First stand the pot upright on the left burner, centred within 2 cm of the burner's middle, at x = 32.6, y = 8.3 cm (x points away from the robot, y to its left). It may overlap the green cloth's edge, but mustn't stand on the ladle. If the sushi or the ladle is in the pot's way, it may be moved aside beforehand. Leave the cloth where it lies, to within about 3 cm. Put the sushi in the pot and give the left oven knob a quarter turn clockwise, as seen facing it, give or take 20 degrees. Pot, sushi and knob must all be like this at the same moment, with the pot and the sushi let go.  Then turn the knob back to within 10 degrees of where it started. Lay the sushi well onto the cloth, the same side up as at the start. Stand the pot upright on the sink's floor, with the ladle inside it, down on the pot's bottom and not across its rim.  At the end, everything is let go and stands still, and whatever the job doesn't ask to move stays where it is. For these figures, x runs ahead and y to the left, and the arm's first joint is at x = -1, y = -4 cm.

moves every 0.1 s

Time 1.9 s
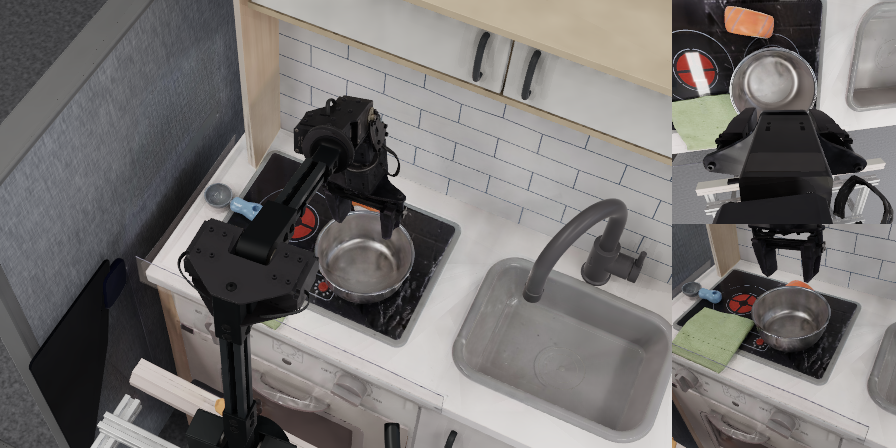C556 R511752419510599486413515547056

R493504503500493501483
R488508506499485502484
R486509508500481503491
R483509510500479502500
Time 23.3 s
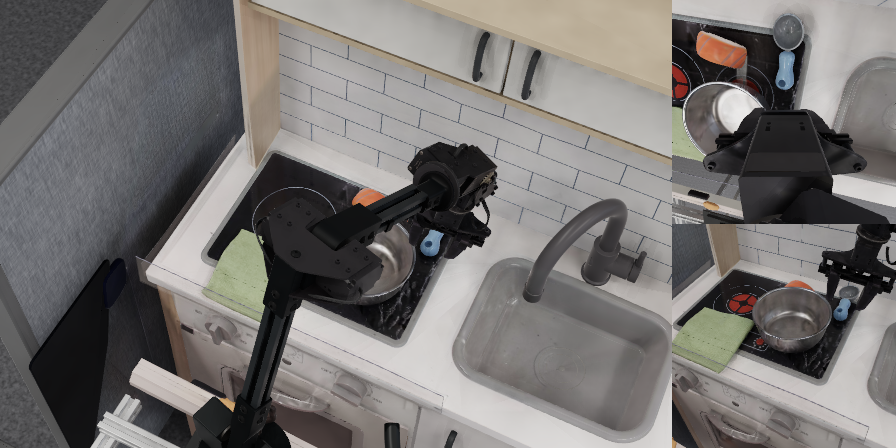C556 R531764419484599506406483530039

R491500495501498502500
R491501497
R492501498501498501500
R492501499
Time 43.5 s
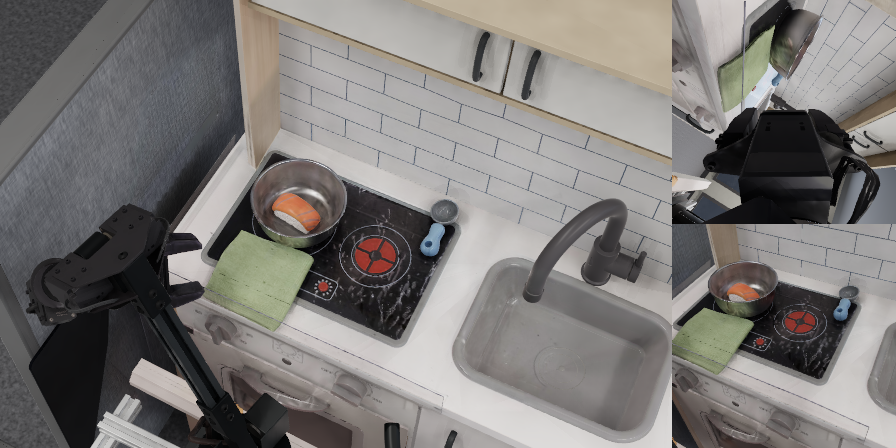C556 R462761409592518534503586448055

R487513492507499482500
R488516494507499482500
R491520495507500482500
R493524495507500482500
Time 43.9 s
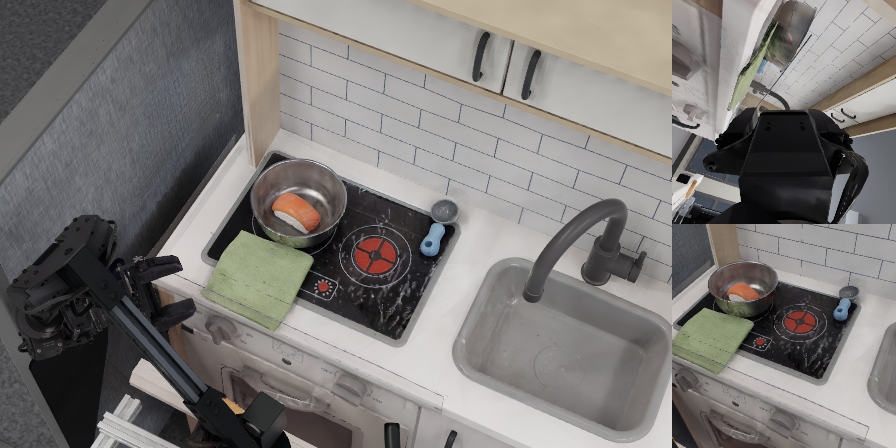C556 R458767407594495534521587456055

R496528493507500482500
R498532491506501482500
R501533490505501484500
R504533489505501486500
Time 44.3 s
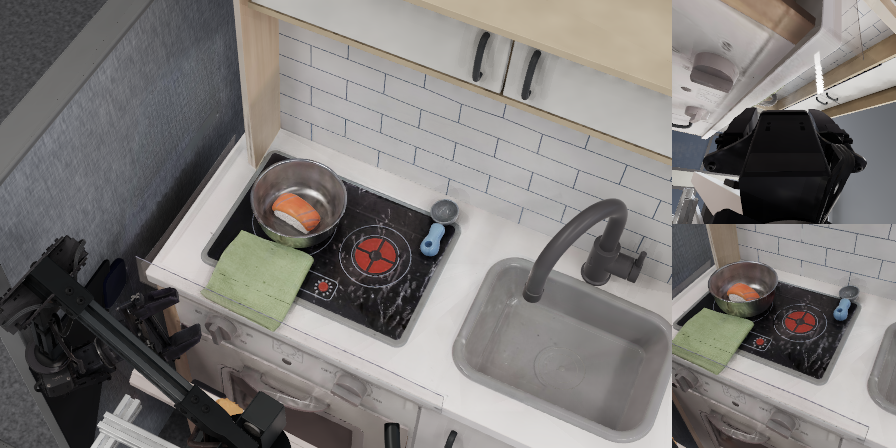C556 R458780403589468532543583464055

R507532492505501488500
R510530495504501489500
R508518498502501493500
R509514501502501495500
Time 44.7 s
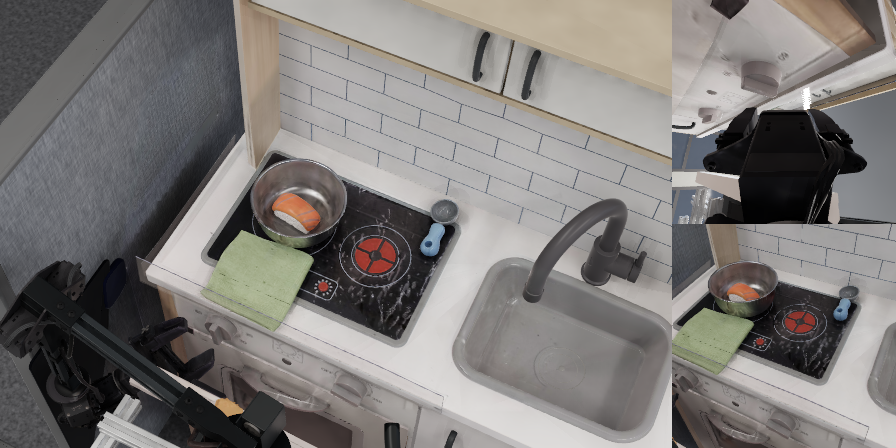C556 R460790401584456531553579468055

R509514505503500495500
R511514505502501494500
R508510504502501495500
R506506506
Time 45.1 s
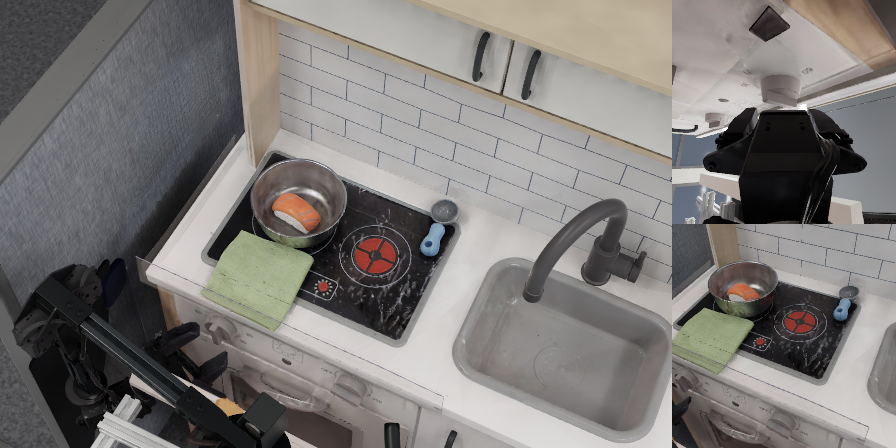C556 R464795402582450529557576469055

R505502509
R505501508
R504501507501501498500
R504501508
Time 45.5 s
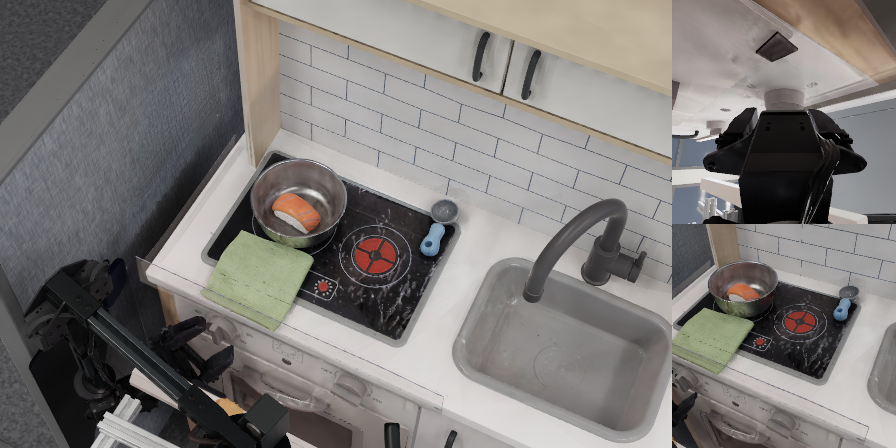C556 R465796405581449529558576470055

R504501508
R503500507
R502499504
R500499502
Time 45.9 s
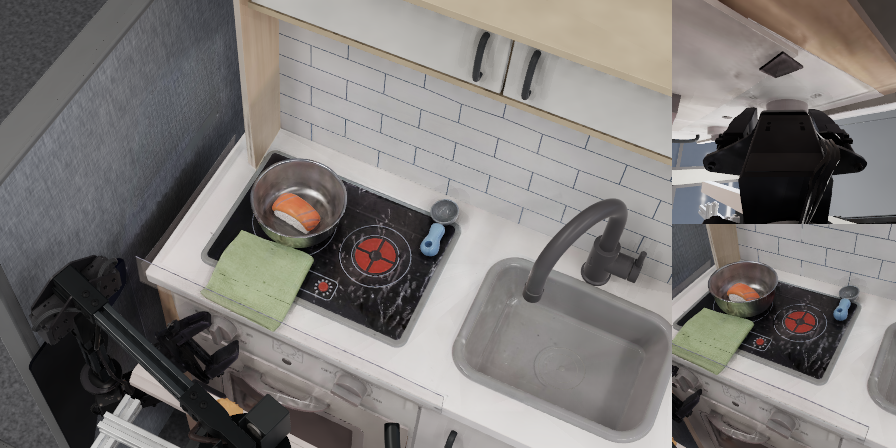C556 R467797406581449529558576470055

hold
hold
hold
hold
hold
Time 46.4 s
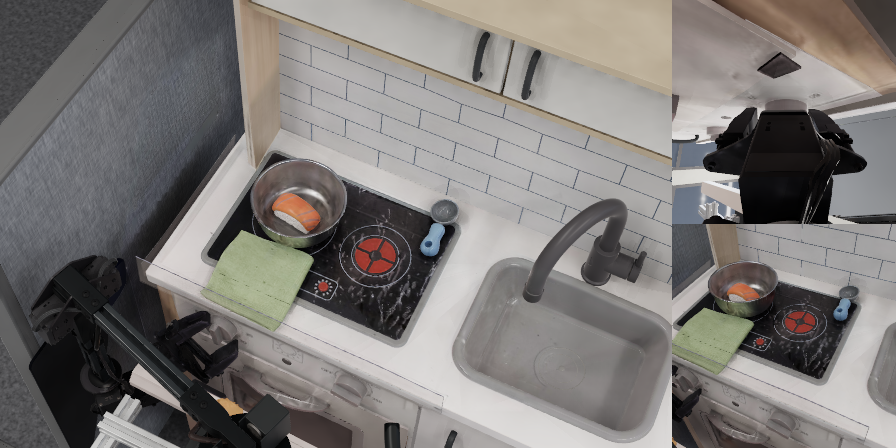C556 R466796407581449529558576471055

hold
hold
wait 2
R500500500500500500479
R501500500499500500479
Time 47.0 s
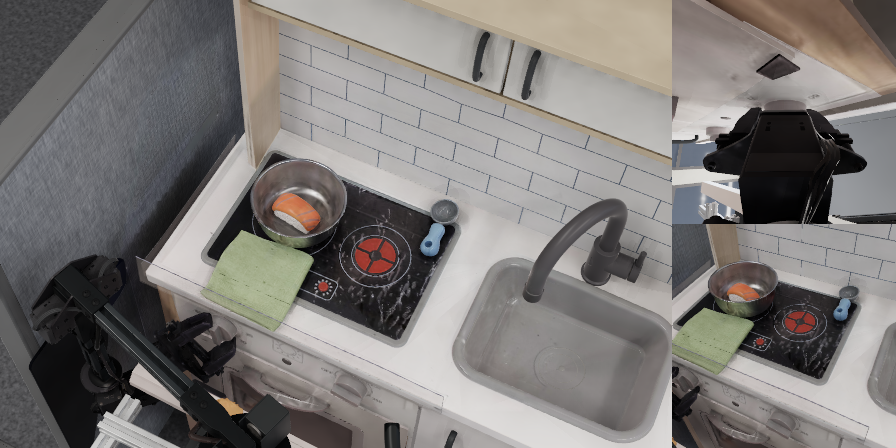C556 R466796407581448528559576471044

R500500500500500500488
R501501500500500500493
R501500500499500500493
R501500500499500500493
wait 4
R499500499503500507490
R498499498507499514490
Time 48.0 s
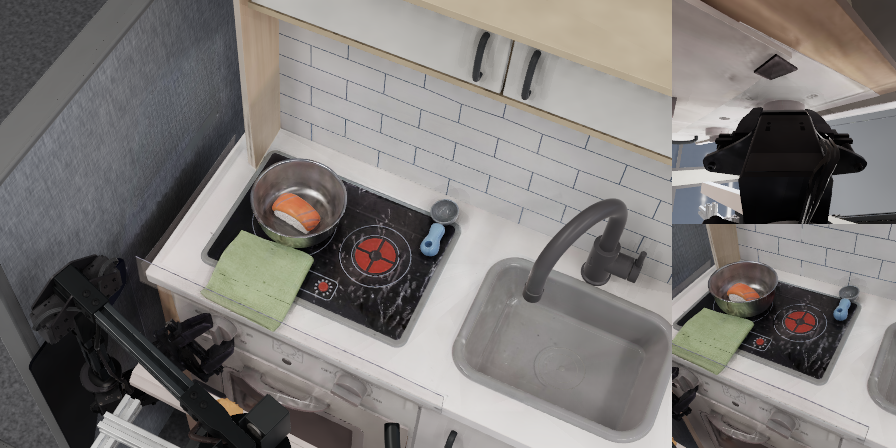C556 R466796407582451528556578473041

R499500498508499518490
R499501499508499518490
R499501499508500518490
R499501499508500519490
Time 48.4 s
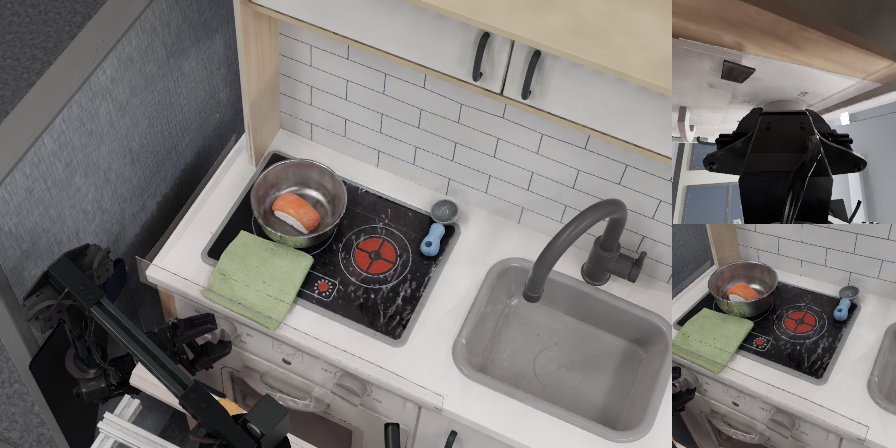C556 R466796407592469523535592484041

R499501499508500519490
R499501499508500518490
R499502499508500518490
R499502499508500518490
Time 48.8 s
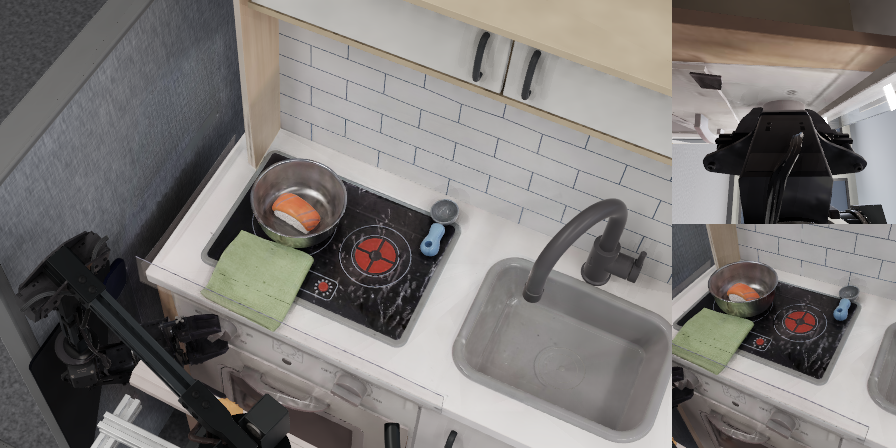C556 R466797407597490521511599495041

R499502499508500518490
R499502499508500518490
R500501500508500519490
R501501501508501519490
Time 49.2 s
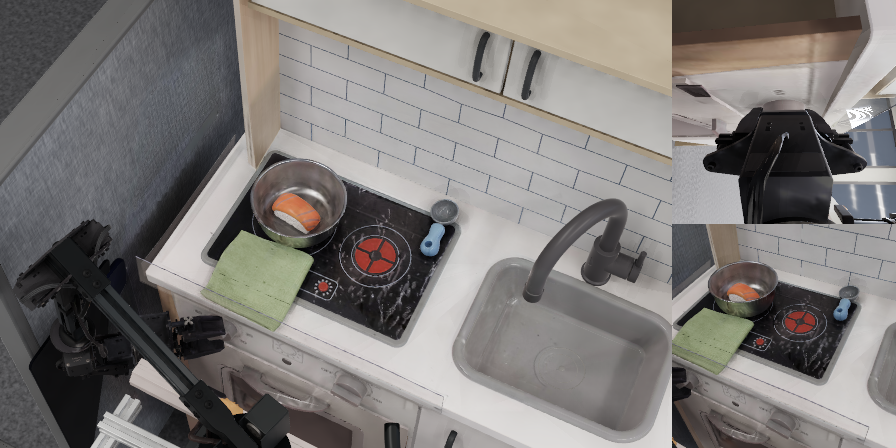C556 R466797407597512521486599508041

R500502500508500519490
R500502500508500518490
R499502500508500518490
R499501501508500518490
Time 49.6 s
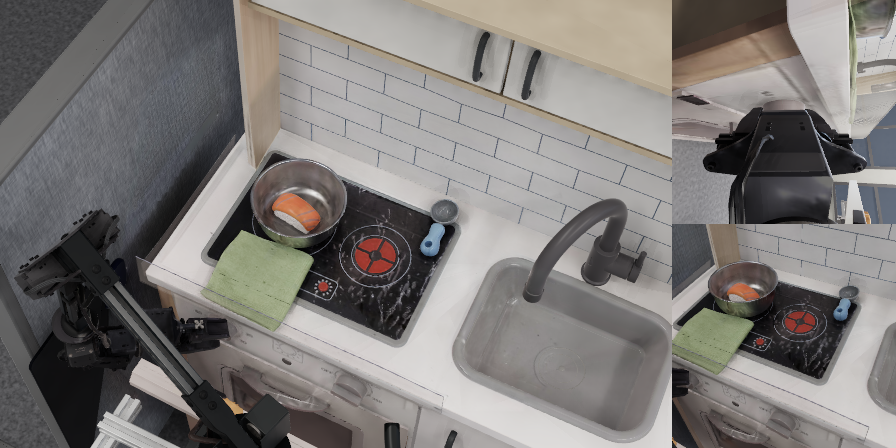C556 R466797407592532524463591519041

R499501501508500519490
R499501501508500519490
R498501501508500519490
R498501501508500519490
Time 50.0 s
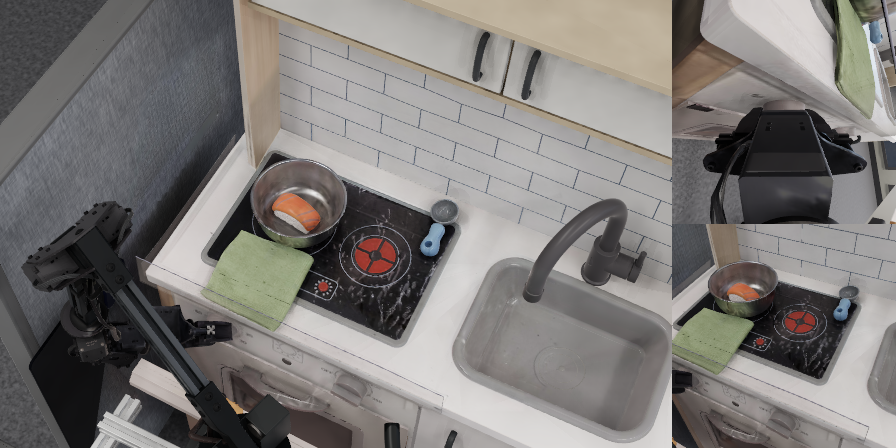C556 R466798407581551529441575530041

R499501501504500511490
R499501500500500504490
hold
hold
R498502500497500495490
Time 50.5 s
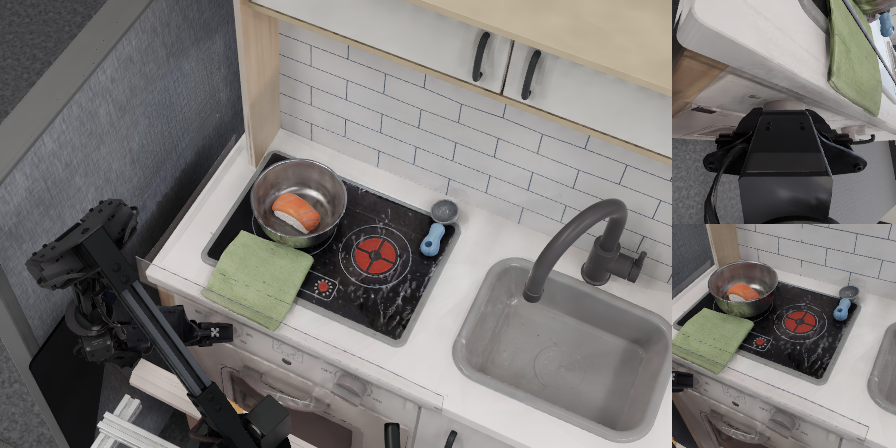C556 R466798407578555531437571532041

R496502500493499488490
R498502499491499483490
R499501499491499482490
R499501499491499483490
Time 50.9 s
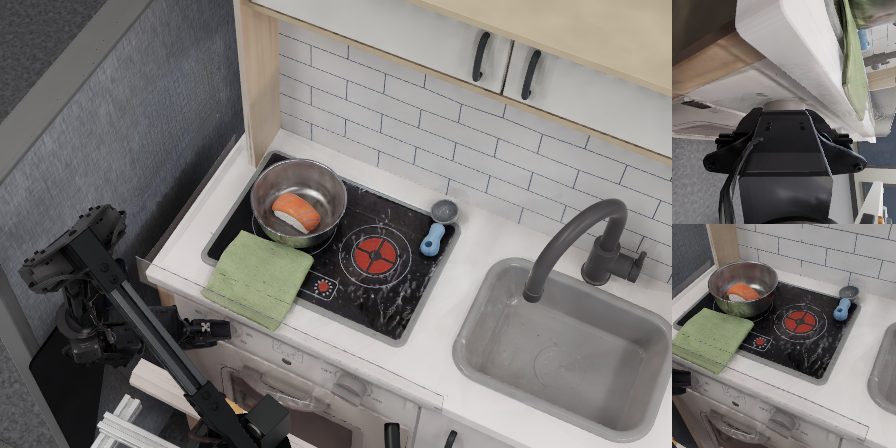C556 R466797407589539525455587523041

R499501498491499483490
R499501498491499483490
R499501499491499482490
R499501498490499482490
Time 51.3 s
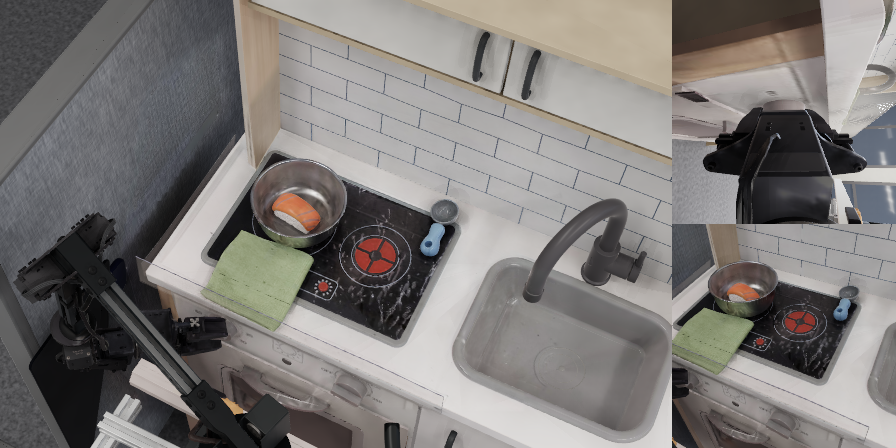C556 R466797407596520521478597512041

R499501498491499483490
R499501499491499482490
R499501500490499481490
R499501500491499482490
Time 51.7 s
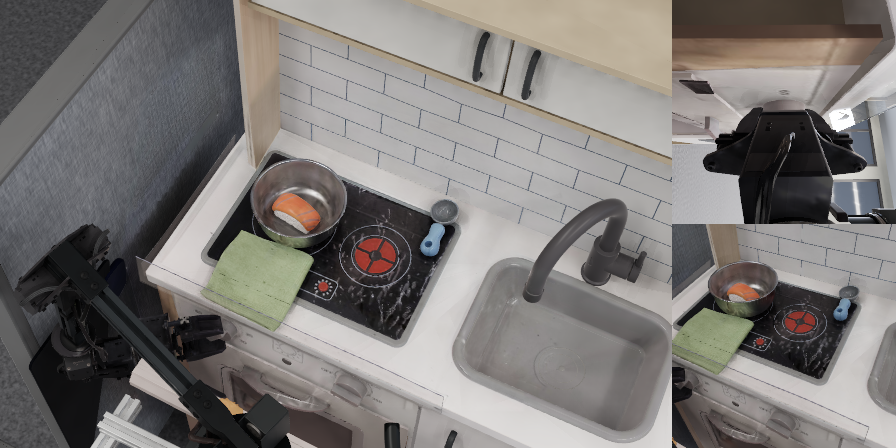C556 R466797407598498520503600499041

R499500499491499483490
R500500500491500483490
R501501500491500483490
R500500500491500482490
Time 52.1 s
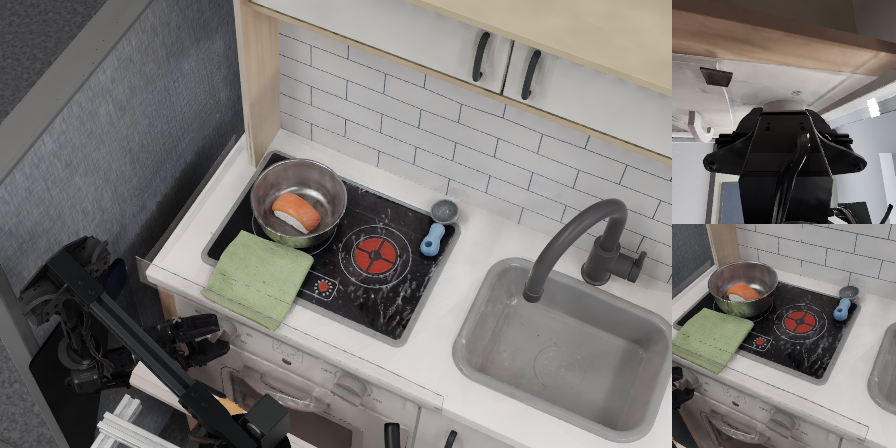C556 R466796407595477522526596488041

R501500500491500482490
R500500500491500482490
R500500500491500482490
R500500500491500482490
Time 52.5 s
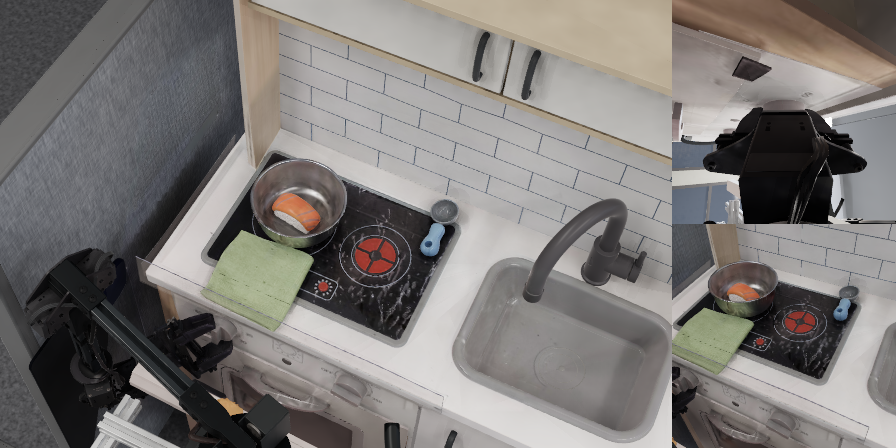C556 R466796407587457526549584476041

R500500500491500482490
R501500500495500490490
R501501500498500497490
hold
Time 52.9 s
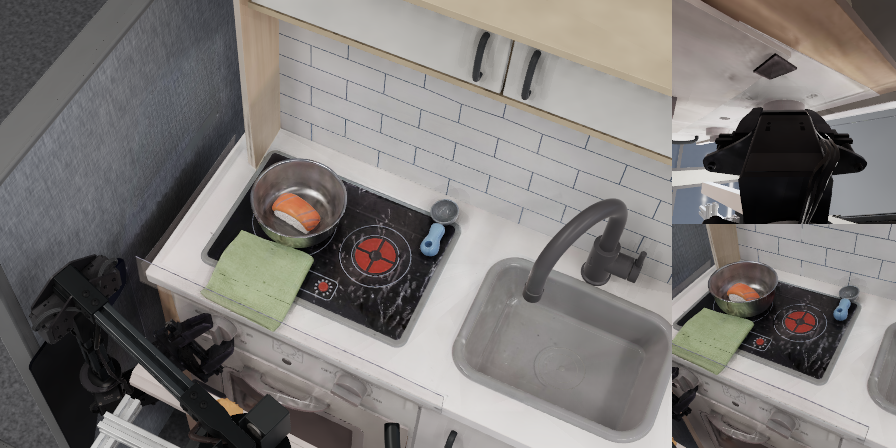C556 R466796407581449529558576472041

hold
R500500500500500499515
R500500500500500499515
R500500499500500499511
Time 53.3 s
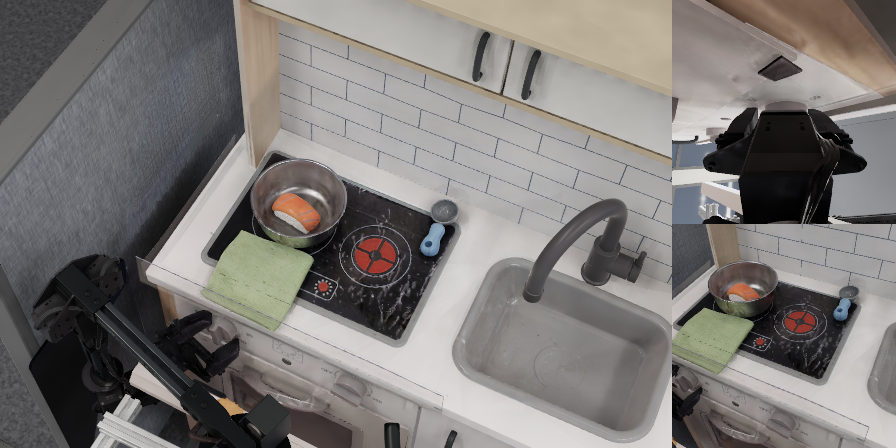C556 R467796407581448528558576471054

hold
hold
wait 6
R495497491500500501500
R489495483500499502500
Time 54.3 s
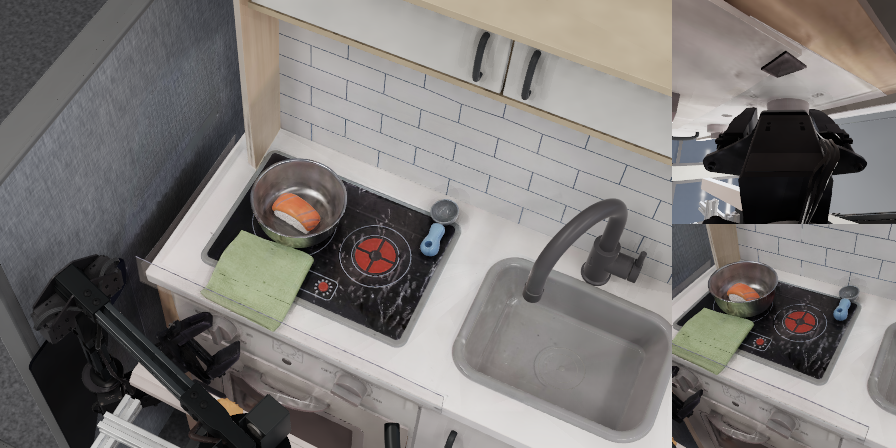C556 R467796406581448527558576470055

R483486484498499505500
R479477487496498508500
R481470497496498511500
R484468504496497511500
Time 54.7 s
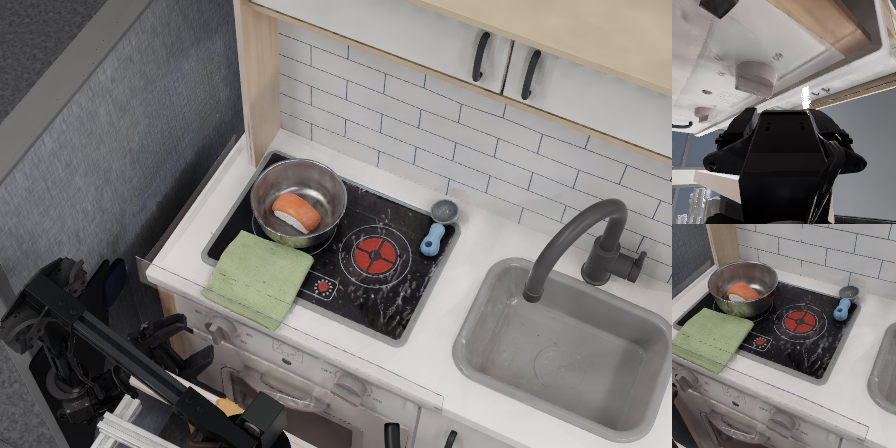C556 R459787401585457531552579467055

R491467509496499513500
R496466511495501514500
R499465511495500516500
R501466511494499518500
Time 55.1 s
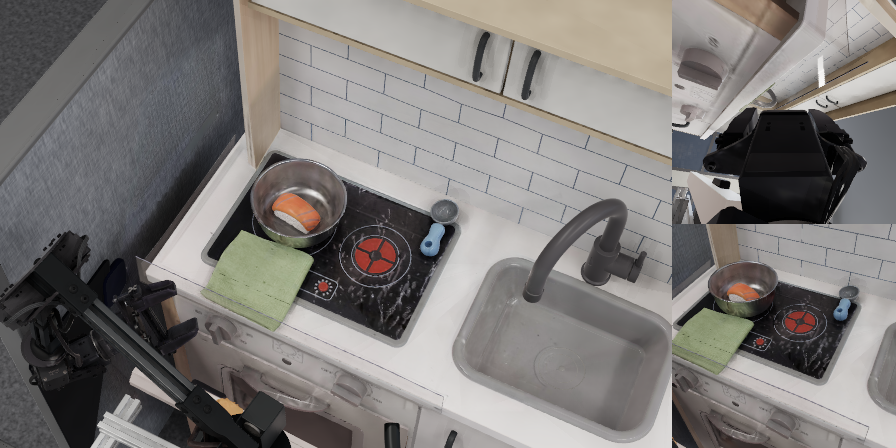C556 R457774405591476534537584460055

R503470508493499519500
R505474505493500520500
R508479504493500520500
R510482505493500520500
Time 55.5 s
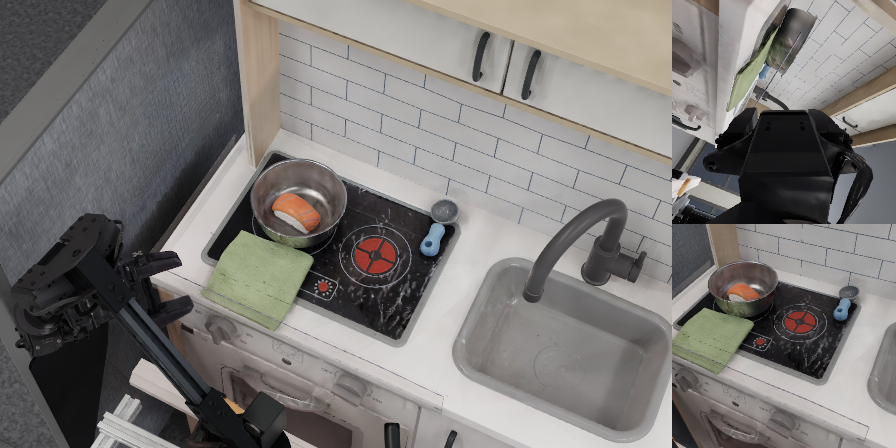C556 R458764408593504537516586451055

R512485506493501520500
R512487507493501520500
R514490509493501520500
R515492510493500519500
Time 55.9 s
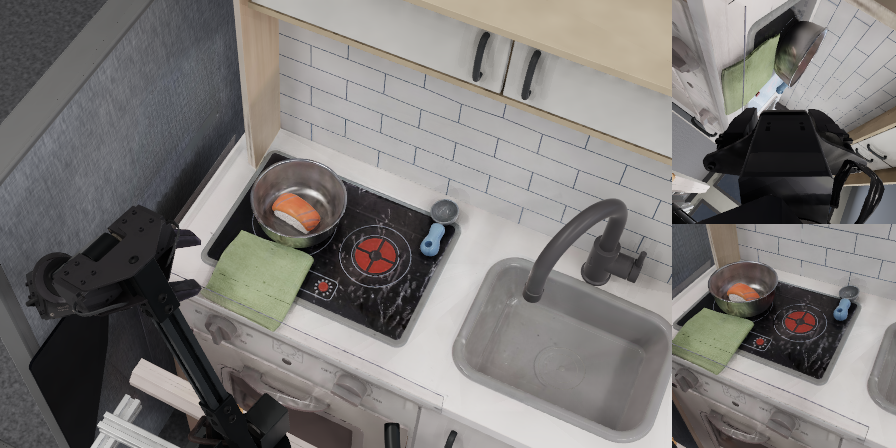C556 R462760411589529536497582442055

R516494512493501519500
R518494514494501520500
R518495517494501520500
R518494519495502520500
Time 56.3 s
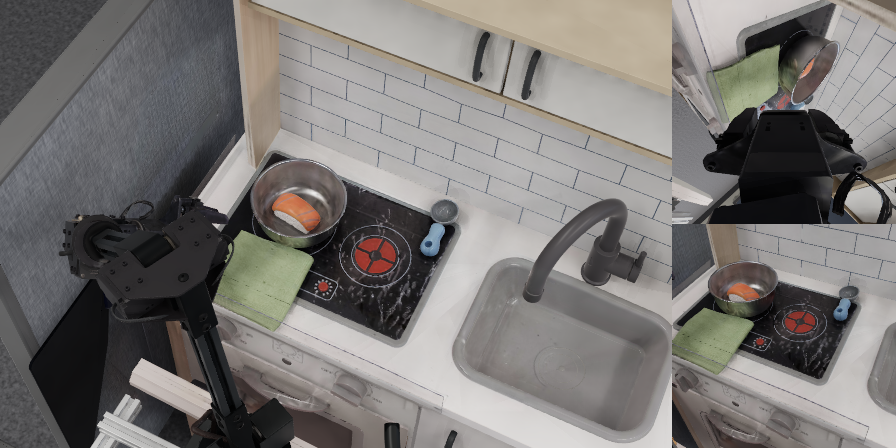C556 R469759417576557531476568431055

R519496520495502520500
R520496520495501520500
R521499520494502519500
R521502521494502519500
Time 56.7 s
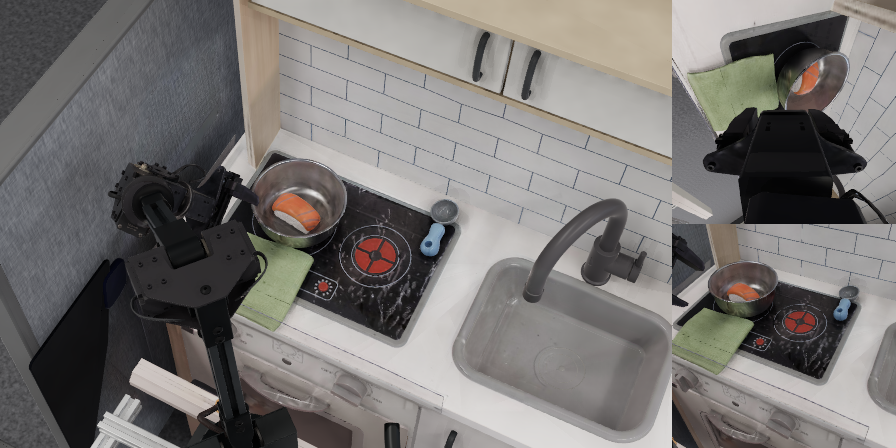C556 R475759425557579522461550423055

R522502522494502519500
R523502521494503518500
R522504520494503518500
R521506518493503518500
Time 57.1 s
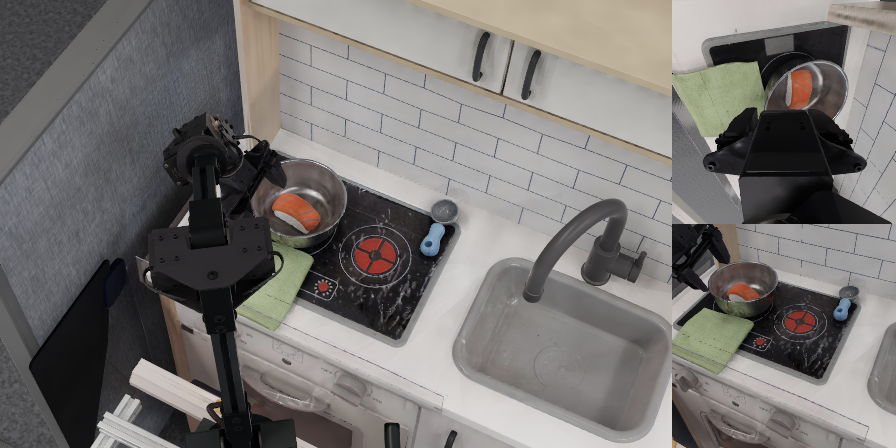C556 R482760432534593512450529418055

R518508516494502516500
R515509513495502514500
R512509508495502511500
R509508505496502508500
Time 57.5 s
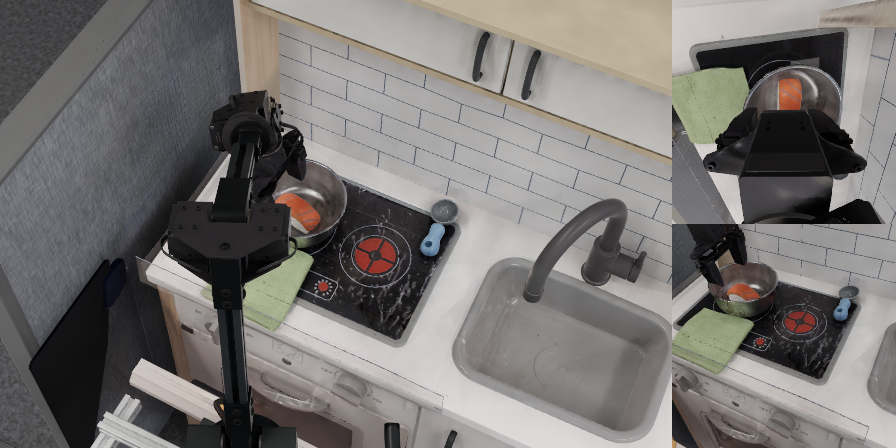C556 R487763438516598506446514417055

R506508503497502506500
R503508502498501505500
R503507502498501505500
R504506503498501505500
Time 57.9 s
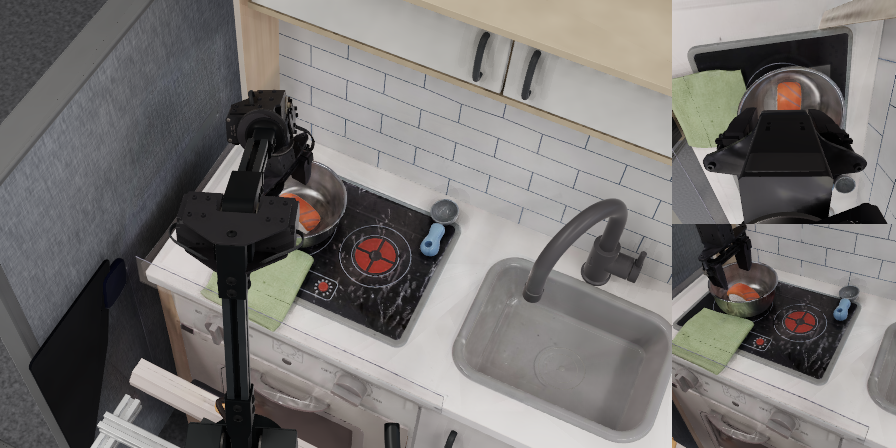C556 R488766439509600502445507416055

R504506503498501505500
R503505501498501504500
R502503500
hold
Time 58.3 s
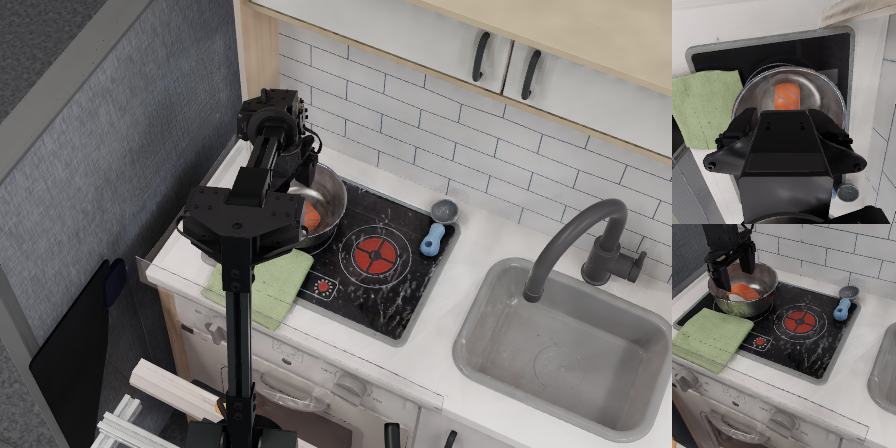C556 R489767439506600500445503417055

hold
hold
R501508499499501501494
R501514499499501502494
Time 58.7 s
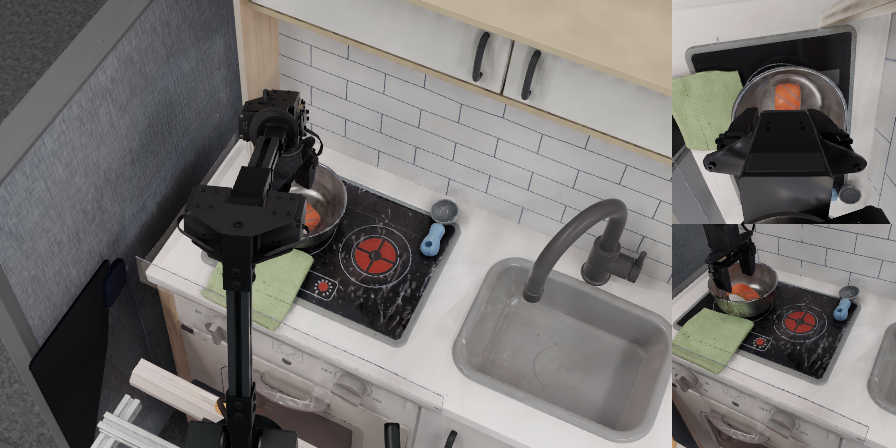C556 R489769439504600499444501417052

R502517499
R502514500500500501500
R501511501
R501510500500500501500
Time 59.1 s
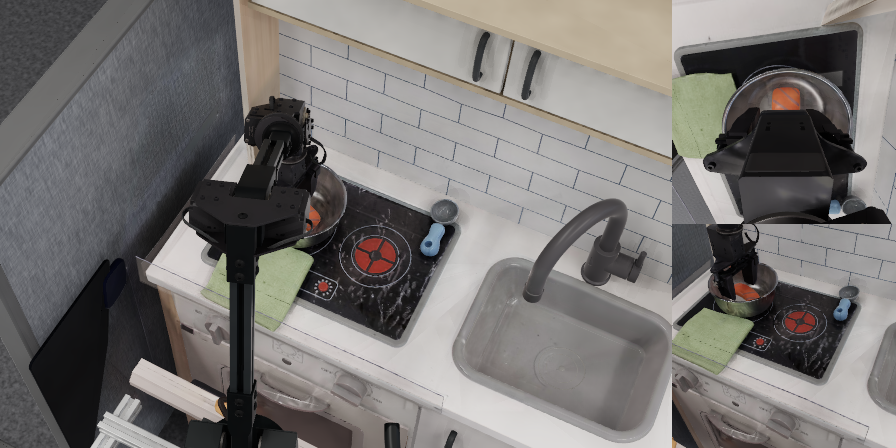C556 R489773440503600498445500417050

R501509499
R501509499500501501500
R501509499
R501508500
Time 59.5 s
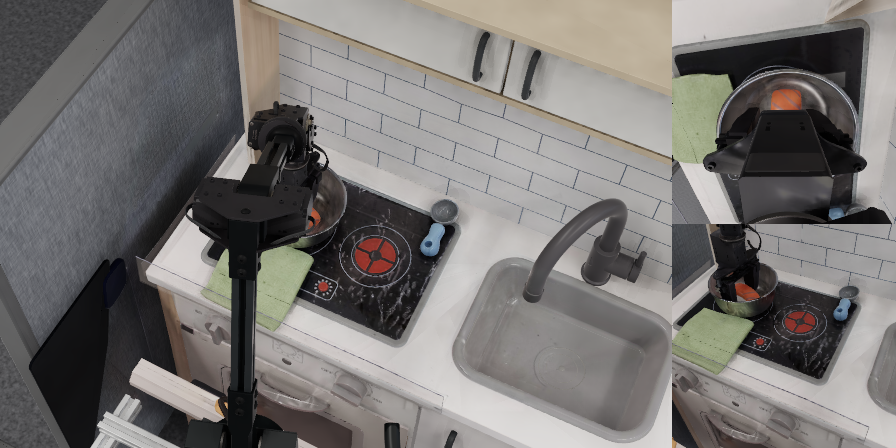C556 R490776439502600497444499417050

R500505500
R500503500
hold
hold
